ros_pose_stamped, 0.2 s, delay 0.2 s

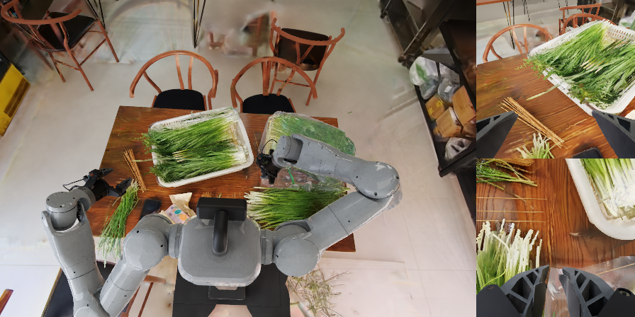R 349 -140 144, 2 34 -94, 100 -2 2, 17. L 259 416 252, 76 -28 -59, -37 -93 -3, 79. Camera -148 -41 1213, 47 1 -88, 6 -100 2
right_pose: {position: {x: 0.3489, y: -0.1404, z: 0.1438}, orientation: {x: -0.701, y: -0.692, z: -0.127, w: 0.115}}
right_gripper: {position: 0.0166}
left_pose: {position: {x: 0.2590, y: 0.4162, z: 0.2521}, orientation: {x: 0.873, y: -0.173, z: 0.450, w: 0.073}}
left_gripper: {position: 0.0788}

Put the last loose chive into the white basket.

right_pose: {position: {x: 0.3201, y: -0.2196, z: 0.0975}, orientation: {x: -0.706, y: -0.686, z: -0.126, w: 0.121}}
right_gripper: {position: 0.0182}
